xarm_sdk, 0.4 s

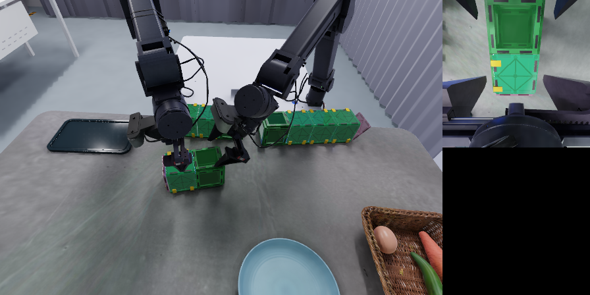R 401 -154 112, 0 1 -100, 96 26 0, 88. L 376 -66 113, 17 -65 -74, 97 26 0, 88. Camera 787 -32 560, -69 -3 -73, -5 100 1
right.set_servo_cartesian([401.0, -154.0, 111.5, 179.7, -0.8, 105.3])
right.set_gripper_position(850)
left.set_servo_cartesian([376.2, -66.3, 112.8, -179.9, 42.0, 105.1])
left.set_gripper_position(850)

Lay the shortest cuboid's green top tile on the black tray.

right.set_servo_cartesian([400.5, -155.1, 107.8, 180.0, -0.4, 105.4])
left.set_servo_cartesian([376.0, -68.6, 106.8, -179.7, 42.0, 104.9])
